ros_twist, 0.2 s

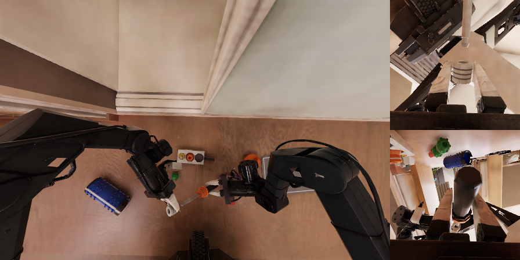R 96 -50 120, -19 92 -36, -98 -13 18, 25. L 111 77 260, -85 -52 -7, 37 -69 62, 26. Camera 357 7 605, -3 0 -100, -1 -100 0

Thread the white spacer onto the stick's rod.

right_twist: {linear: {x: 0.000, y: 0.000, z: 0.000}, angular: {x: 0.00, y: 0.00, z: 0.00}}
right_gripper: {position: 0.000}
left_twist: {linear: {x: 0.000, y: -0.011, z: -0.014}, angular: {x: 0.00, y: 0.00, z: 0.00}}
left_gripper: {position: 0.000}
